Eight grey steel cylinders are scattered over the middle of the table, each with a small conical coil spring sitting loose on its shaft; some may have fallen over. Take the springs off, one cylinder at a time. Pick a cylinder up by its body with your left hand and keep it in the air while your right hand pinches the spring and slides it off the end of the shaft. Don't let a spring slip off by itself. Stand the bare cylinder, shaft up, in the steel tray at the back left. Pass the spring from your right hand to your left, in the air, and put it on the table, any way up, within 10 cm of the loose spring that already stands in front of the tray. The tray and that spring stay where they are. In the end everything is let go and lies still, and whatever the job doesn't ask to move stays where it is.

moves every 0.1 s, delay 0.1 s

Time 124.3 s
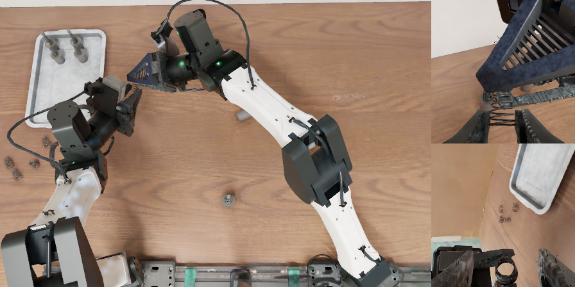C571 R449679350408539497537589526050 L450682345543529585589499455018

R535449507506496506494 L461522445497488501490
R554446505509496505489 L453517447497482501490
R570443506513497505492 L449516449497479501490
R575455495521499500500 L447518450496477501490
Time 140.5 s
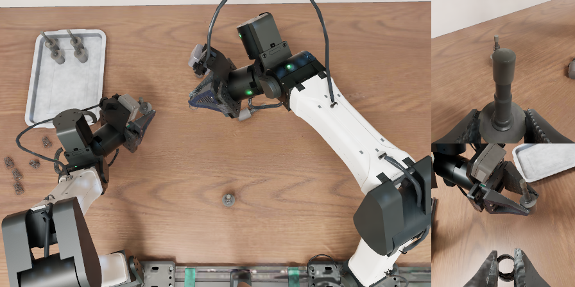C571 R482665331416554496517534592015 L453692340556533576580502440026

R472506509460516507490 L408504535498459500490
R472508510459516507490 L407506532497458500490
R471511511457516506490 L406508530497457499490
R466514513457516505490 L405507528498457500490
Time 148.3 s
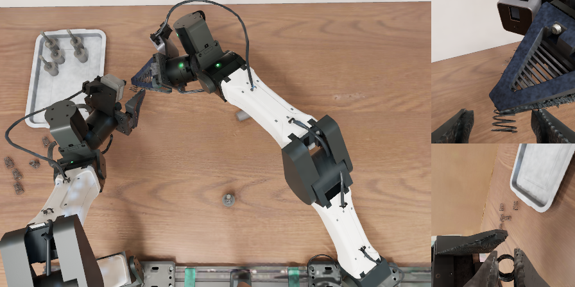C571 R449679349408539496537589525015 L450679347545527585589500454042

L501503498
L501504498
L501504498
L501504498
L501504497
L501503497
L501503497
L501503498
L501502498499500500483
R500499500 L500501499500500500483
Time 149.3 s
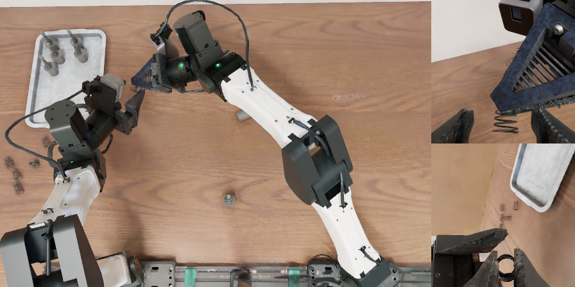C571 R449679349408539496537589525015 L450679347544527586589500454038

L500501499500500500476
L501502499499500500484
L499500500500500500491
R500500500 L499499501500499499492
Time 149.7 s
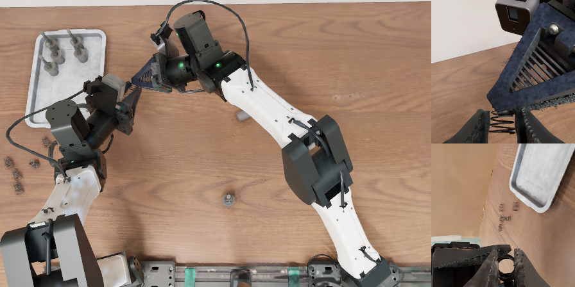C571 R449679349408539497537589525015 L451679347545527585588501453018

R500499499500500500536 L499500501499499499493
R501499499500500500536 L499500500499499499493
R501499499500500500523 L494508481500501499490
L490519462499503500490
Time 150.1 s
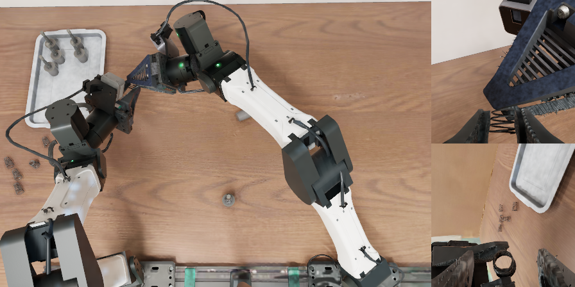C571 R449679349408539497537589525049 L450679347544526586589501454017

R518474504503498503494 L474531448494491499490
R534449508506496507494 L462533446492480498490
R554447506509496505489 L456530449491472498490
R568449505512496504492 L451531452489467498490
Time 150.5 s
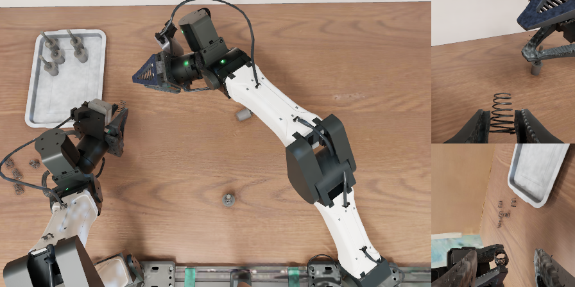C571 R455677350408540496538589525042 L441686334533529590594498466017

R571469493519498498500 L449531453489465499490
R567490485525498494500 L448531453489464499490
R566504475528497491500 L448532452489463499490
R568506473530496490500 L448533451489462499490
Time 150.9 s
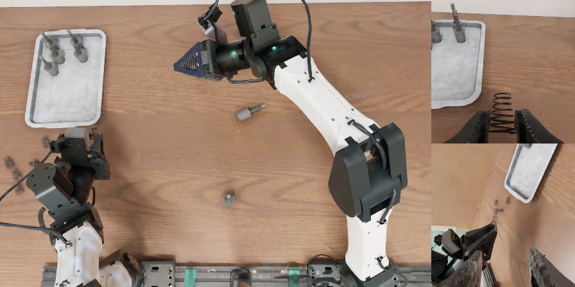C571 R478668348410543503540583538037 L425693321500538593600496502017

R572505472532496489500 L448538451487463498490
R573504472532496489500 L449544451484463496490
R572505471532495489500 L453542468483470495490
R570506471531495489500 L456540485483477494490
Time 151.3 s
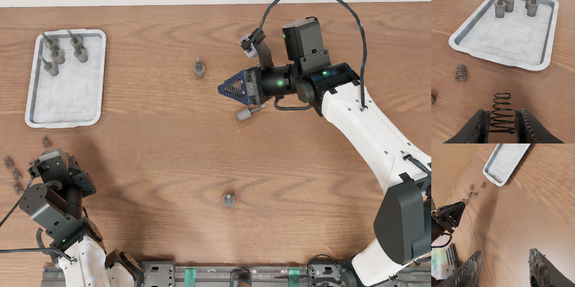C571 R505669337415550515548562562037 L406702308465550579591498542017

R567504469531493491500 L468539503482487493490
R563501465531491493500 L478535514483494494490
R562500466531490493500 L486531514486497494490
R562500467532490493500 L490527511487498495490
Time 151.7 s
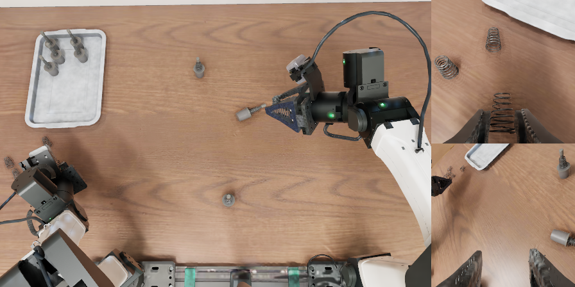C571 R526670328419553526552541575037 L398714310463566565587499550017

R557500471532491493500 L494516504492498497490
R552500474531491493500 L498509499495499498490
R539496478529491495500 L502505495497499499490
R530492482529491497500 L503505495
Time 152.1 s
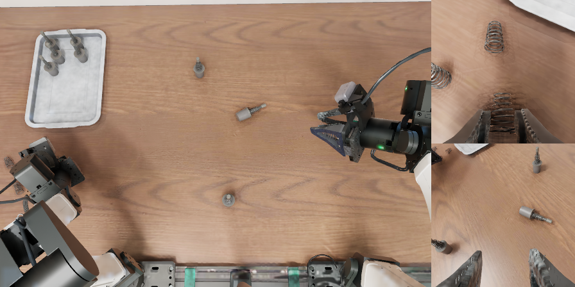C571 R547670319423552538553516584037 L395719314464571560586500551017

R513498493516492497500 L503505495
R501506503503495496500 L503505495
R496507506497497498500 L503505495
R498505505496499499500 L503505495
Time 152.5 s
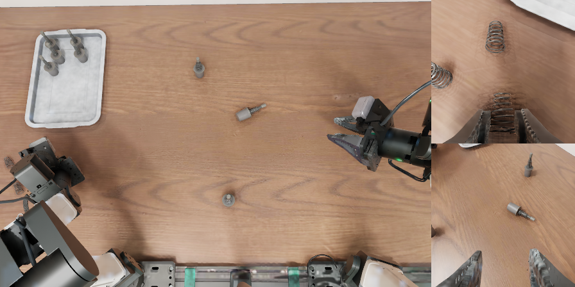C571 R553671317424550541548501588037 L395719313464572560586501551017

R499500504 L503505496
R499499503 L502503497
R499499503 L502503497
R499499502 L502503497
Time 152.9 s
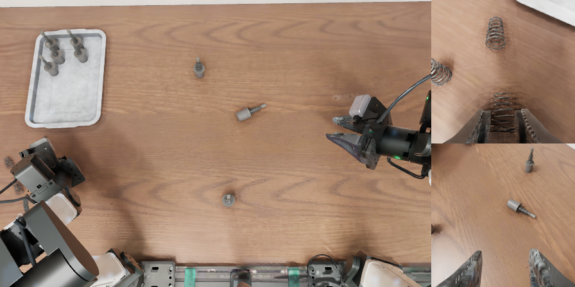C571 R553671317425551541548501588037 L396719313464572559586501551017

R499499503 L502502498
R499499503 L502502498
R499499503 L502502498
R499499503 L502502498
R499499503 L502502498
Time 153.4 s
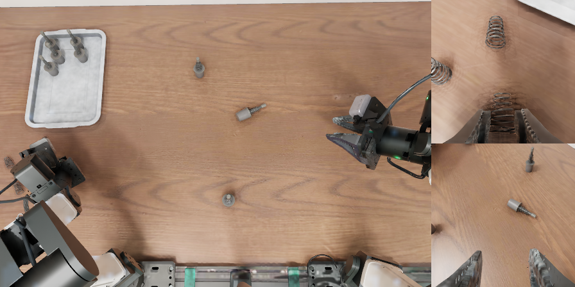C571 R553671317425552541548501588037 L396719313464573559586501551017

R498499502 L501502498
R498499500 L501502498
L501502498
L501502498
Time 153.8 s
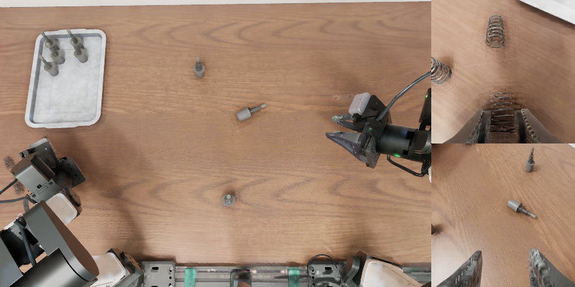C571 R553671318424552540548501588037 L396719313464573559586500551017

L502502498
L505507494499500499516
L508512489498500498516
L508511489498500498511
L505508493
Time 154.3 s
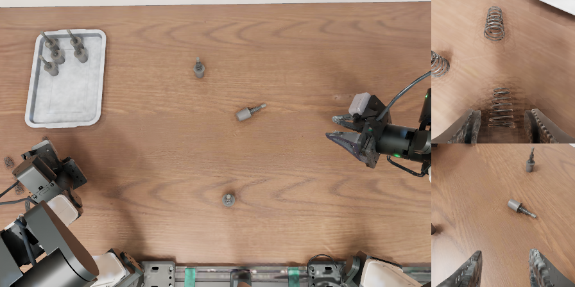C571 R553671318424552540548502588037 L397721311465574558586500551032

L504481501504502500500
L505457507508504501500
L513444508506508506500
L519437512505512512500
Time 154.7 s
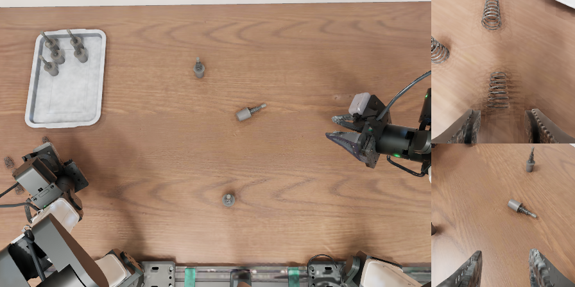C571 R553671318424552540548502588037 L399717310467575557586499551032

L541454518499521511500
L556471523494527510500
L564485526490530509507
L565490526489530508507
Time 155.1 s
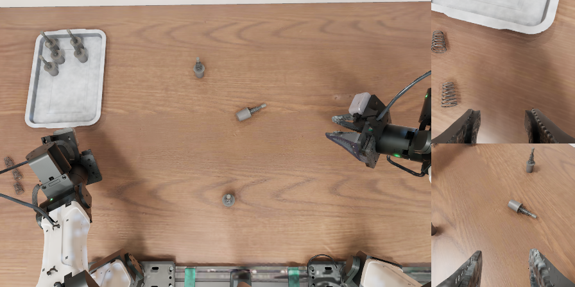C571 R553671318424551540548502588037 L417706314478577560596506527034

L565488526490530508506
L565489527489530508500
L566490527490530508500
L567490528490530507500
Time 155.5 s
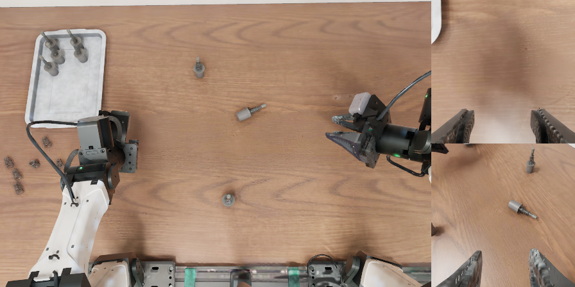C571 R553671318424551540548502588037 L441705321495586552599512489041

L573491526490531503505
L579491525490533500505
L580491525489533499505
L580492524489534500500
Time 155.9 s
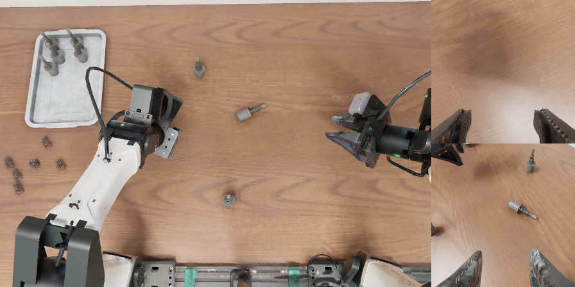C571 R553671318424551540548502588037 L466704328507593536588512454046

L577493524490533500500
L574493522490532499500
L567494521491529499505
L563495520492527498505
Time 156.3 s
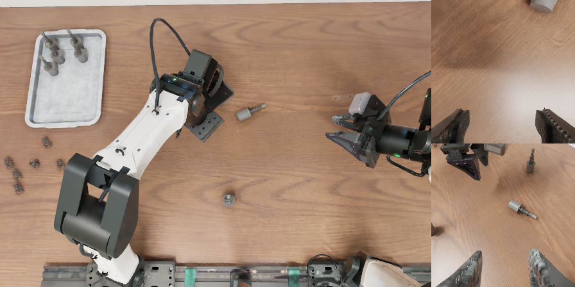C571 R553671318424551540548502588037 L490703335513598517568504426049

L556498517493524498500
L551501515493522498500
L538508516494518503500
L528515518496514507500
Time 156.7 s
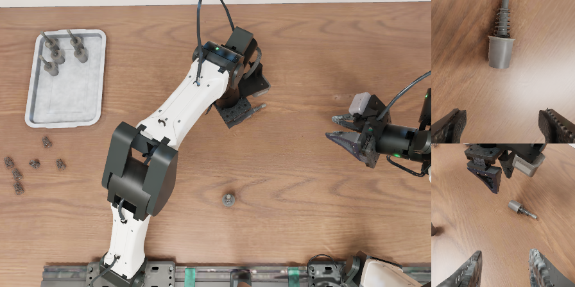C571 R553671318424551540548502588037 L507702341513599504549497413053

L518518516498508508500
L512517514500503507500
L505510510501500505500
L502504507
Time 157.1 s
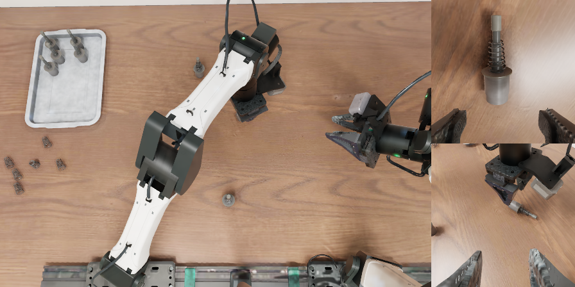C571 R553671318424551540548502588037 L513708345505600498542496409053

L501501504
L501501503
L501502501
L501502501
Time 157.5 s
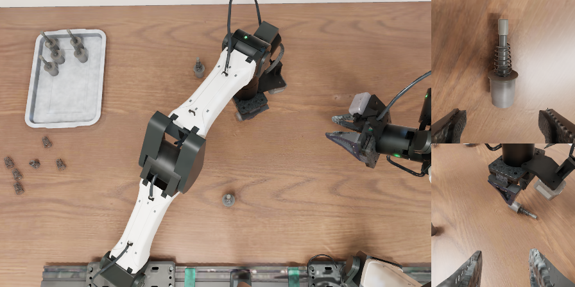C571 R553671318424551540548502588037 L513708346504600500542498409053

L501503501
L501503501
L502503501
L502503501
L501503501
L502503501
L502503501
L503514502499500503500
L505525502497500506500
L504532501496499508500
L503534500496499509500
L501527501498499508500
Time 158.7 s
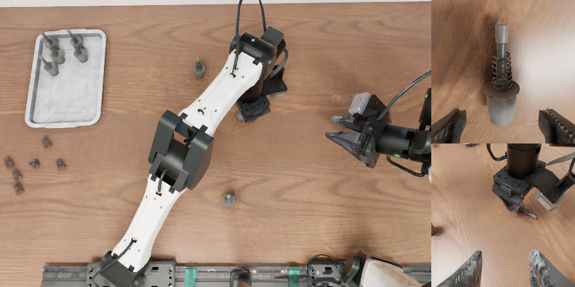C571 R553671318424551540548502588037 L514715346498600496542497409053

L501523502499499507500
L500514502500499505482
L500509502500499503482
L500503502501499501460
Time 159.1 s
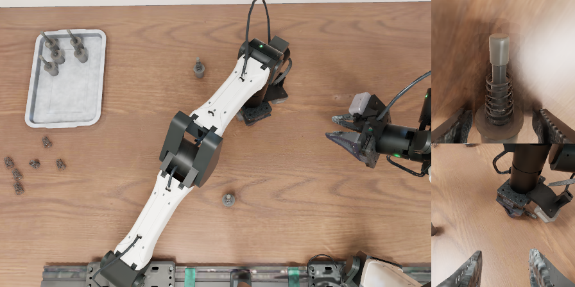C571 R553671318424551540548502588037 L514721346491599494543498410039

L500501501501500501465
L500501500500500500475
L500502500500500500475
L500485499501500493475
L499469498502501487490
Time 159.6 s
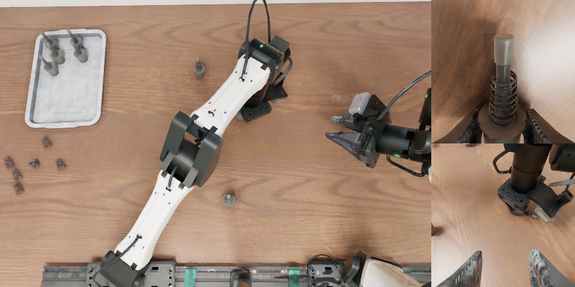C571 R553671318424551540548502588037 L514721346490599495543500410026

L496460493503502482490
L495451492506502478490
L493447492509503475490
L493450489510503474490
